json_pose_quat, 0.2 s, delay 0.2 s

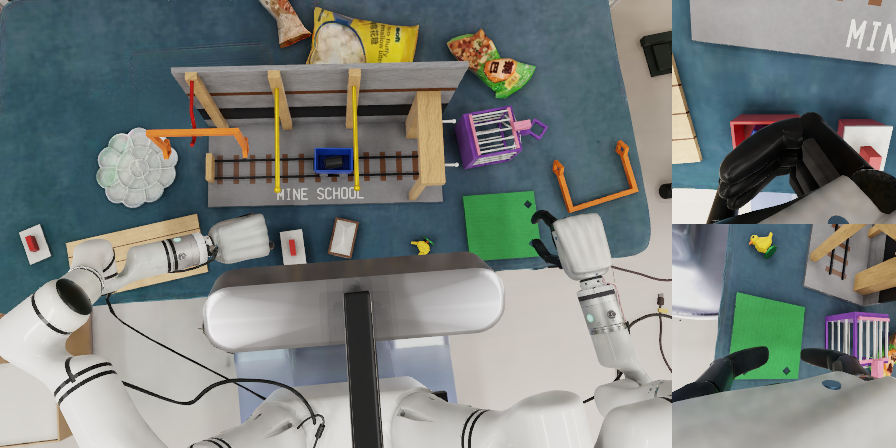R 291 -376 149, 35 39 -85, 91 8 41, 30, tips 1 99 119, -13 126 147, -18 70 92, -34 75 80, -51 77 69. L 334 162 40, 0 0 -100, 4 -100 0, 19, tips -2 99 115, 17 119 145, 20 69 88, 37 74 78, 53 78 69. Camera 193 3 1127, 15 -1 -99, -10 -100 0
{"right": {"position": [0.291, -0.376, 0.149], "rotation": [0.008, 0.621, 0.735, 0.271], "gripper": 0.030, "thumb": [0.001, 0.099, 0.119], "index": [-0.013, 0.126, 0.147], "middle": [-0.018, 0.070, 0.092], "ring": [-0.034, 0.075, 0.080], "little": [-0.051, 0.077, 0.069]}, "left": {"position": [0.334, 0.162, 0.040], "rotation": [0.001, 1.000, 0.020, 0.001], "gripper": 0.019, "thumb": [-0.002, 0.099, 0.115], "index": [0.017, 0.119, 0.145], "middle": [0.020, 0.069, 0.088], "ring": [0.037, 0.074, 0.078], "little": [0.053, 0.078, 0.069]}}

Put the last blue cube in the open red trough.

{"right": {"rotation": [0.007, 0.621, 0.736, 0.271], "gripper": 0.035, "thumb": [0.001, 0.100, 0.119]}, "left": {"position": [0.332, 0.162, 0.040], "rotation": [0.001, 1.000, 0.021, -0.002], "gripper": 0.030}}
